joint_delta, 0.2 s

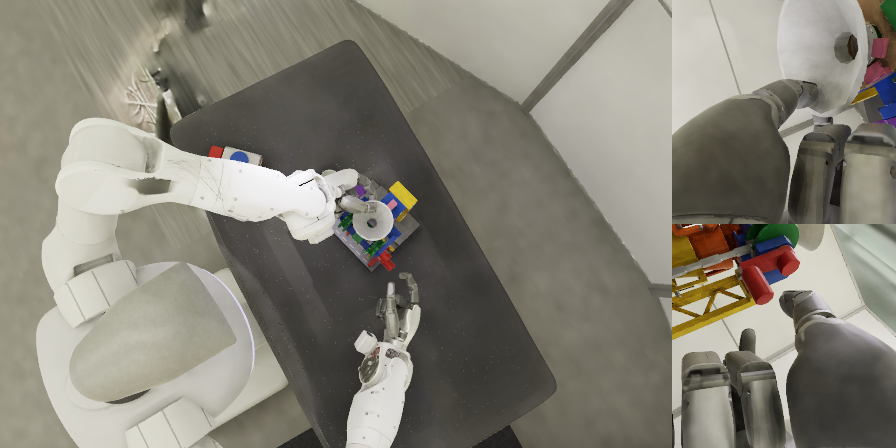R joints 88 -51 -32 86 19 12 25, 521 -118 222, 14 92 36, -70 -17 70, 38, tips -51 -74 197, -46 -118 196, -23 -77 97, -4 -81 91, 15 -88 82. L joints 149 -11 -57 92 60 -36 -32, 555 44 348, 44 -65 -62, 21 75 -63, 0, tips -37 93 189, -38 100 189, -21 75 100, -1 76 94, 18 83 84. Camera 385 -87 1322, 8 14 -99, 87 -50 0

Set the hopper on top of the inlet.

R500500500500500500500502t500500500i500500500 L497506500493504497491500t500499501
